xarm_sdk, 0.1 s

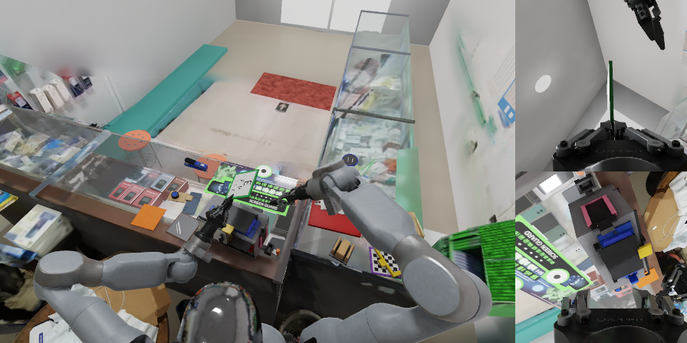R 481 -159 345, 35 57 -75, -64 73 26, 57. L 518 0 330, 72 -61 34, -9 -57 -81, 5. Camera -105 -49 1154, 67 -5 -74, -6 -100 1
right.set_servo_cartesian([480.8, -158.7, 345.0, 161.1, 37.8, -150.8])
right.set_gripper_position(472)
left.set_servo_cartesian([518.4, 0.4, 329.6, -67.2, -27.9, -141.3])
left.set_gripper_position(40)

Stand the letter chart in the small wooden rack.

right.set_servo_cartesian([480.7, -149.6, 366.0, 153.6, 38.1, -162.3])
right.set_gripper_position(374)
left.set_servo_cartesian([518.3, 0.4, 329.6, -67.2, -27.9, -141.3])
left.set_gripper_position(0)
